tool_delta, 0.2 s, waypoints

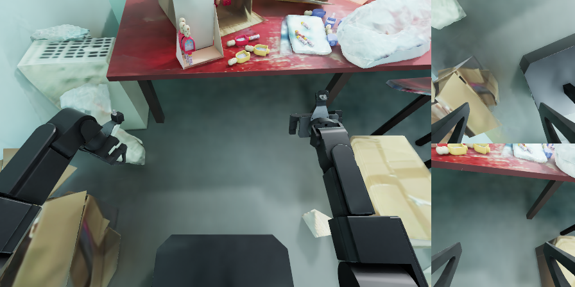R 305 505 400, 11 53 84, 99 -16 -3, 99. L -327 532 268, 0 100 -1, 91 -1 -41, 84. Base. Camera 618, -1 86 51, 100 1 0

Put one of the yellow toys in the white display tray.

R500500500500500500499 L500500500500500500499 B510500494
